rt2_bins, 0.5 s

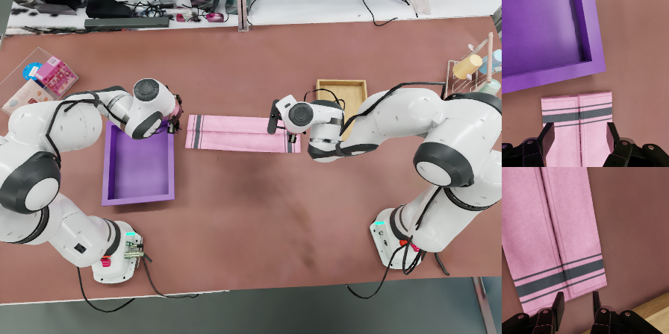R 400 -167 100, 35 -4 -93, 90 -25 35, 36. L 427 270 152, 23 -4 -97, 96 -13 23, 60. Camera -152 11 1258, 32 0 -95, -5 -100 -1

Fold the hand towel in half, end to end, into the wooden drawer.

0 130 122 123 137 137 81 147 127 169 171 133 162 128 0
